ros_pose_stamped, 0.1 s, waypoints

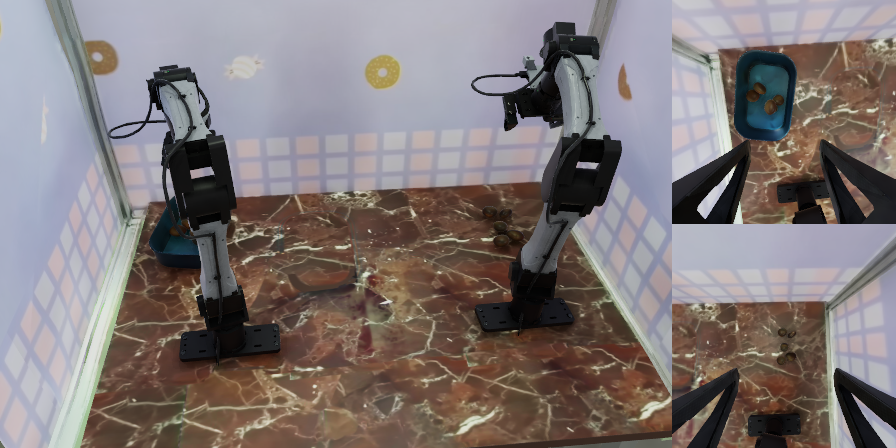R 274 -363 320, 49 -3 -87, -4 -100 1, 98. L 299 359 243, 30 -5 -95, -9 -100 2, 75. Camera -772 191 944, 77 -10 -63, -12 -99 0
right_pose: {position: {x: 0.2741, y: -0.3627, z: 0.3197}, orientation: {x: 0.968, y: -0.019, z: 0.252, w: 0.008}}
right_gripper: {position: 0.0982}
left_pose: {position: {x: 0.2994, y: 0.3592, z: 0.2425}, orientation: {x: 0.987, y: -0.043, z: 0.152, w: 0.019}}
left_gripper: {position: 0.0747}

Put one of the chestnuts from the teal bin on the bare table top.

left_pose: {position: {x: 0.3167, y: 0.3707, z: 0.2086}, orientation: {x: 0.990, y: -0.085, z: 0.110, w: 0.009}}
left_gripper: {position: 0.0646}
